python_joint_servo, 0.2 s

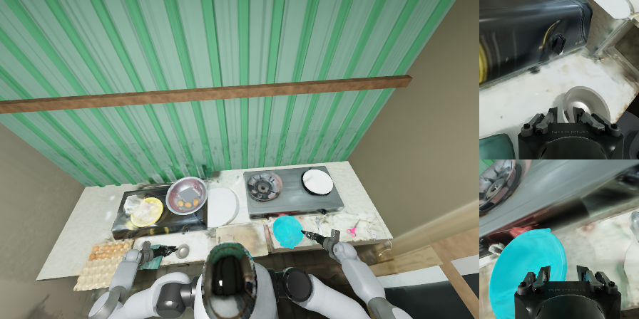R joints -149 28 78 107 88 -25 -18, 304 -458 98, 61 33 -72, -7 -88 -46, 44. L joints 87 -28 -19 -65 -43 4 59, 314 435 -70, 33 -63 -71, -60 -72 36, 26. Camera -57 -34 1334, 63 -3 -77, -7 -100 -3
right.servo_j([-2.608, 0.493, 1.359, 1.865, 1.544, -0.432, -0.319])
right.gripper.move(0.044)
left.servo_j([1.521, -0.483, -0.325, -1.126, -0.743, 0.076, 1.029])
left.gripper.move(0.026)

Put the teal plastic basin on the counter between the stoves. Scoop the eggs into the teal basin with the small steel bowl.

right.servo_j([-2.591, 0.424, 1.291, 1.841, 1.584, -0.368, -0.285])
left.servo_j([1.478, -0.515, -0.297, -1.113, -0.718, 0.087, 1.021])
